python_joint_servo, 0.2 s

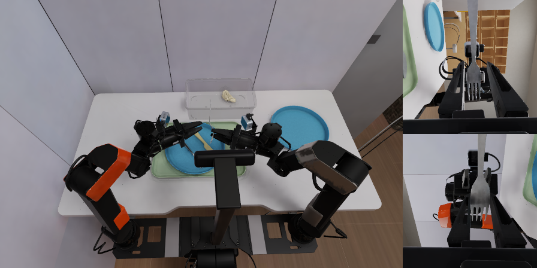R joints 41 98 -31 -69 29 88, 264 -1 203, 35 94 0, 0 0 -100, 25. L joints -31 96 -28 -70 -36 -88, 294 50 205, 41 -91 0, -1 0 100, 29. Camera -156 49 843, 55 -1 -84, -2 -100 -1
right.servo_j([0.708, 1.710, -0.539, -1.212, 0.505, 1.544])
right.gripper.move(0.025)
left.servo_j([-0.544, 1.671, -0.492, -1.225, -0.621, -1.544])
left.gripper.move(0.029)

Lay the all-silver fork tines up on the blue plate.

right.servo_j([0.709, 1.706, -0.544, -1.213, 0.511, 1.545])
right.gripper.move(0.000)
left.servo_j([-0.587, 1.741, -0.566, -1.221, -0.577, -1.551])
left.gripper.move(0.030)
